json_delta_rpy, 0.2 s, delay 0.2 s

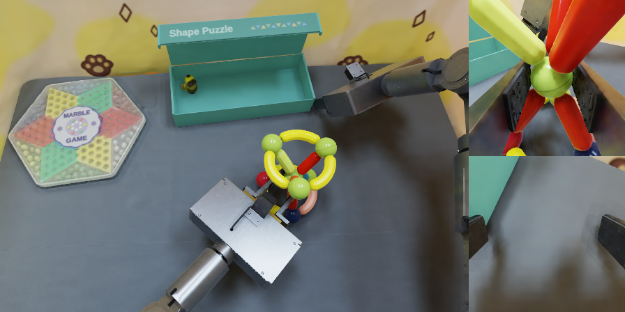R 717 -265 30, 47 24 -85, 47 -88 1, 94. L 492 -140 91, 73 -65 -19, -66 -75 -1, 33. Camera 285 -43 647, 41 1 -91, 1 -100 -1

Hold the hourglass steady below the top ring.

{"left": {"position": {"x": 0.2, "y": -0.4, "z": -0.7}, "rotation": {"roll": -0.5, "pitch": 0.3, "yaw": -0.1}, "grip": 0.28}}
